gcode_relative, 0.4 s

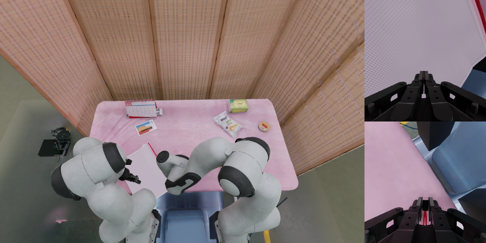R 217 52 46, -12 -23 -97, -86 51 -2, 10. L 221 303 25, -13 -56 -82, -17 -80 57, 1. Camera -92 34 1256, 52 0 -85, 2 -100 1

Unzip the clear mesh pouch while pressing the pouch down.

T1 G91 G1 X40.7 Y28.6 Z-0.3 A0.0 B0.0 C0.0 S0.0
T2 G91 G1 X0.0 Y0.0 Z0.0 A0.0 B0.0 C0.0 S0.1
